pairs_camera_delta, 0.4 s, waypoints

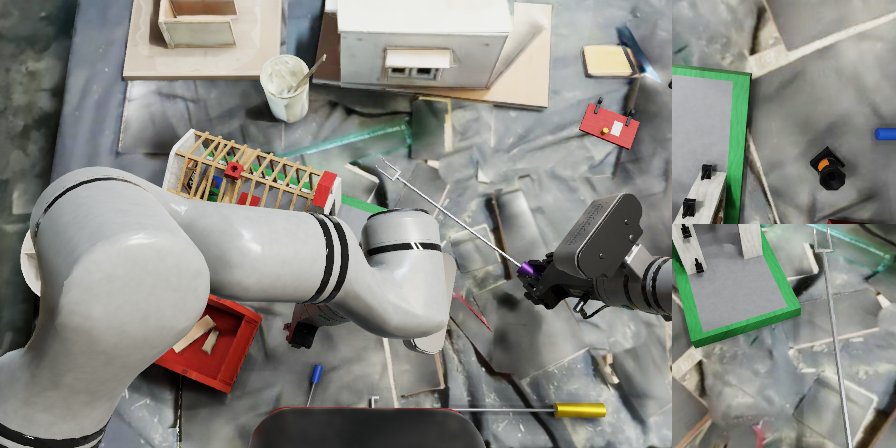R 257 64 799, -35 1 94, 64 -73 25, 18. L -47 107 742, -30 24 92, -23 92 -32, 33. Camera 853, -1 -32 -95

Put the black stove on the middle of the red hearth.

R: position x=+0 y=+0 z=+0 rotation rx=-0.1 ry=+0.0 rz=+0.0 grip=-18 | L: position x=+8 y=+25 z=+65 rotation rx=+0.0 ry=-0.3 rz=+0.7 grip=-1
